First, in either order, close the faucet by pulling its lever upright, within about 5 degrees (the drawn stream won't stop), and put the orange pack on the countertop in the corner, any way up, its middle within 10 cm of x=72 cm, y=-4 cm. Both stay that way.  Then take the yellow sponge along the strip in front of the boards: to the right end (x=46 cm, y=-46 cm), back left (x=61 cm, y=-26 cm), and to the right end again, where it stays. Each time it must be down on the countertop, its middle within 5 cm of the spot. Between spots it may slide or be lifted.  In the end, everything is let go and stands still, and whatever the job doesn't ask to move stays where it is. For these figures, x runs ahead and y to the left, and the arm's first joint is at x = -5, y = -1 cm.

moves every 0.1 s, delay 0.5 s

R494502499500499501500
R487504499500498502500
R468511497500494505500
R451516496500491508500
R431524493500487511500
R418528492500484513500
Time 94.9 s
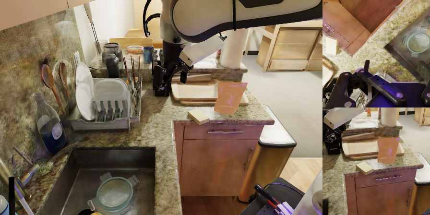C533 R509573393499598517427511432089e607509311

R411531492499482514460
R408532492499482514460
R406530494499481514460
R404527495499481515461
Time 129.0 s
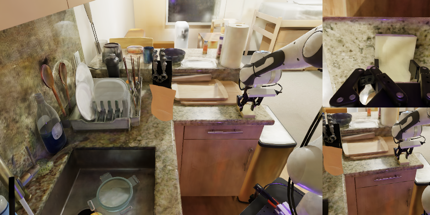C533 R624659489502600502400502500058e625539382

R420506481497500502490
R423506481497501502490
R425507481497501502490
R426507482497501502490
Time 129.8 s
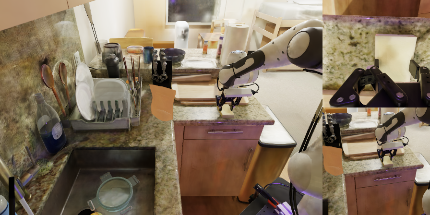C533 R592659489502600503400502498058e613539384

R465508494496501501490
R490507495496501501490
R508507496496501501490
R533506496496501501490
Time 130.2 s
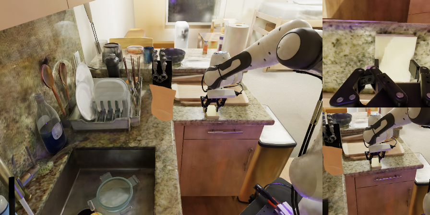C533 R573659487502600503400502498058e606539385

R554506496496501501490
R576506495496501501490
R589506492496500501490
R594506488496499501490
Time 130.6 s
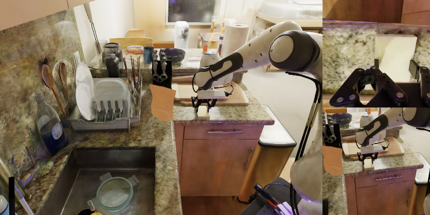C533 R560659486501600503400501498058e601540386

R592505483496499502490
R589505481496499502490
R586505480496498503490
R581505480497498503490
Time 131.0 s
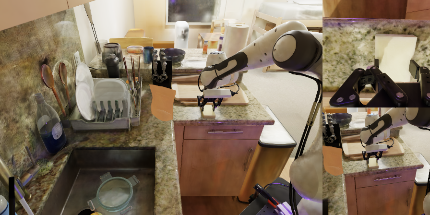C533 R571659489501600503400502500058e605540386

R577505480497498503490
R560505481497499503490
R544505481497499503490
R524505482497498503490
